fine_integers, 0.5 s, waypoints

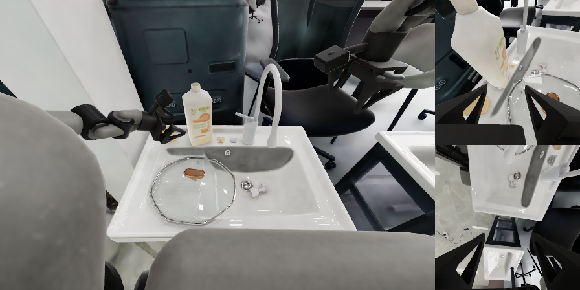R 419 -232 296, 0 0 -100, 98 19 0, 86. L 506 203 134, 51 -66 -55, -84 -52 -14, 72. Base. Camera 65 58 500, 69 2 -72, 2 -100 0
41852,-23176,29642,-19987,-24190,-41,8583,50605,20335,13359,21336,-12951,12554,7248,0,0,0

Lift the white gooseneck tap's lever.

41858,-23180,29649,-20002,-24183,-32,8674,47844,16408,13332,21186,-15063,14003,2310,0,0,5
